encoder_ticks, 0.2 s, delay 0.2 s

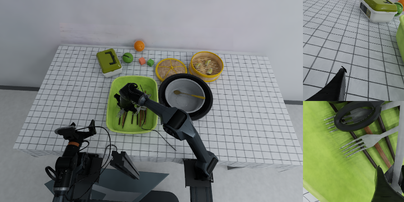R joints 53 128 -114 4 65 89, 287 118 69, 2 21 -98, -57 -80 -19, 22. L joints 3 1 2 0 23 -14, 172 308 117, 93 5 -37, 13 -97 19, 100. Camera -107 -42 908, 47 1 -88, 4 -100 1
2649,3509,746,2089,2783,3058,22,2085,2055,2072,2052,2304,1894,100

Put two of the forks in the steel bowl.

2649,3502,738,2083,2791,3060,0,2085,2055,2072,2052,2304,1894,100
